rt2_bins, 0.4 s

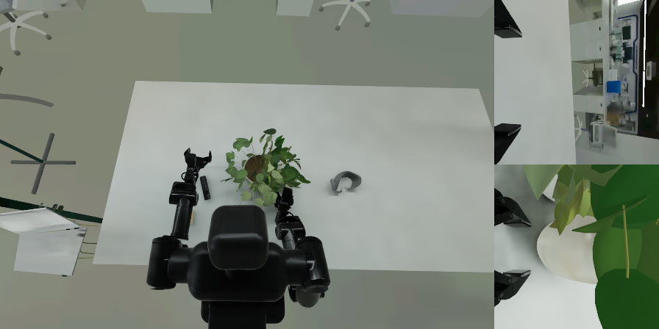R 359 -239 35, 72 -18 -67, -24 -97 0, 61. L 571 231 180, 95 -13 -27, -14 -99 -1, 107. Camera 41 -24 1403, 34 0 -94, 1 -100 0

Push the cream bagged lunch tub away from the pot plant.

0 148 123 117 128 128 128 112 128 128 128 128 128 128 1
